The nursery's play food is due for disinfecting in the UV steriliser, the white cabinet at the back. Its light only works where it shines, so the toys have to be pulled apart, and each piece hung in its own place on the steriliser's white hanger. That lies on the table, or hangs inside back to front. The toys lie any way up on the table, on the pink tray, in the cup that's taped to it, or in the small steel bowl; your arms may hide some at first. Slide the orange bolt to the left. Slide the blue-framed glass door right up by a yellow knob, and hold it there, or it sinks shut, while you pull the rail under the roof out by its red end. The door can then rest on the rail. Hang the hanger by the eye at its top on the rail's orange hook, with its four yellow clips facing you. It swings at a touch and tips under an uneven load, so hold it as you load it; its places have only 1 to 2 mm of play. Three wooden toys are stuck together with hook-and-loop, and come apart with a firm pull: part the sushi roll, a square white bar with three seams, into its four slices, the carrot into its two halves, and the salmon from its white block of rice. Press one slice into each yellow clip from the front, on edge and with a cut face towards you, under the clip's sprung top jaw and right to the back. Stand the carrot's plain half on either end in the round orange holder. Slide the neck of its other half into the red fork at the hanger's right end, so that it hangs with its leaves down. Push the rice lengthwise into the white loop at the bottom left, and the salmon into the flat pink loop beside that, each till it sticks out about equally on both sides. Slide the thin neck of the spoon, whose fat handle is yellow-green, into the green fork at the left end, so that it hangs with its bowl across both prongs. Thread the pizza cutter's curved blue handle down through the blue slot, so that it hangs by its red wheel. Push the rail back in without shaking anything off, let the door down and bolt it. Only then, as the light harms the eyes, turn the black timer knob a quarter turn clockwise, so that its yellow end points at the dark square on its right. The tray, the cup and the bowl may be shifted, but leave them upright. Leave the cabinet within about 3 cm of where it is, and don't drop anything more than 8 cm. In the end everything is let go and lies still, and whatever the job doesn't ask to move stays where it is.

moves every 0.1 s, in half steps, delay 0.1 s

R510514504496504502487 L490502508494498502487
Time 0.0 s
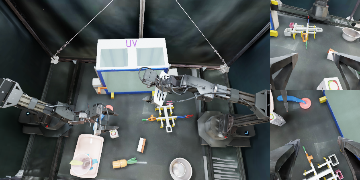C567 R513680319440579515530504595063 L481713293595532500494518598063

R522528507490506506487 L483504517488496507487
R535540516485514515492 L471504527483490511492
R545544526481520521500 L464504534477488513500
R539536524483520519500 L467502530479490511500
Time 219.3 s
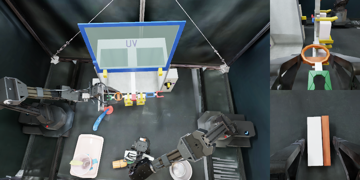C567 R512748268520573565597497474031 L483711327597525508492498600059

R498498498500500500470 L500502496
R498498498500500500470 L496500496
R500498498500500500470 L494498496
R500498498 L482480497
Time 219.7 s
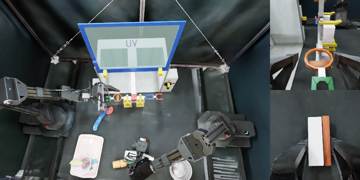C567 R512747268520573565597497474031 L483710326597524507493498600061

R498498498 L468468496
R498490498 L457464482504506500500
R498480498 L450470466506514498500
R498464498498496504490 L455482444510526492500
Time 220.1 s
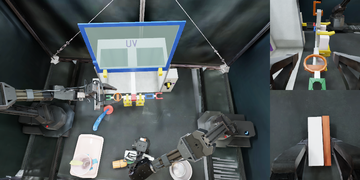C567 R512747268520573566596497474031 L477701324598521504496497600061

R498450498498492508490 L461492430511534487500
R500462500499482518490 L470500419511538485500
R500478498497474524490 L478504417511538483500
R500490494497468530490 L486504417511540483500
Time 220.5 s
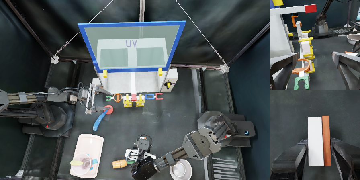C567 R512740269509575565598505481031 L473697312598509485516488598061

R500496494497464530490 L492506416509540486500
R498496496498464532490 L500508410509540486500
R498496496498464532490 L505508406511542485500
R496494498497464530490 L511506405509540486500
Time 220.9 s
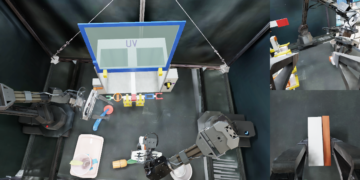C567 R512738269481576562597525499031 L473696298593500463536478591061

R496496496499464528490 L516500411509536484500
R496498496501474518490 L513502435506526490500
R496498498501474520490 L512504451504520494500
R494494498499468524490 L510504457504516496500
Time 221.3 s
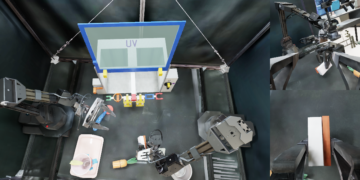C567 R511736269460572557591540513031 L476695287585494448548470582061

R494492500499464528490 L504508468504512498500
R492490500499462528490 L501510480502506500500
R488488501501462528490 L500510492
R486486505501462528490 L500510496
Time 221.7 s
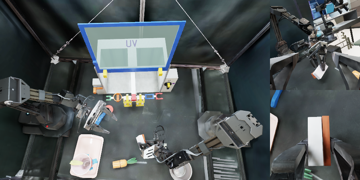C567 R509733269436563544577558528031 L477695283583493444551468580061

R484484509501464530490 L498510494
R486486511503464528490 L498510496
R484482509503462528490 L498510494
R482480509505462528490 L498510494
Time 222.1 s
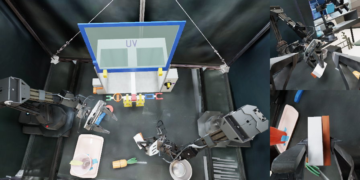C567 R506727271418549528557573539031 L477695283583493444551468580061

R479476511505464528490 L498512496
R476476509505464528490 L498510496
R472470509505464528490 L498512494
R470468509505464528490 L498512494
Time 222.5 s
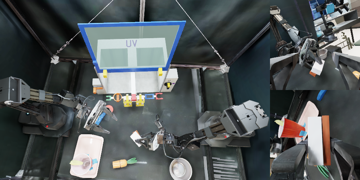C567 R502720272406532510533582547031 L477695283583493444551468580061

R466462510503464530490 L498510496
R462460508503464530490 L498510496
R456460508503466528490 L498510494
R452464504503468526490 L498510494
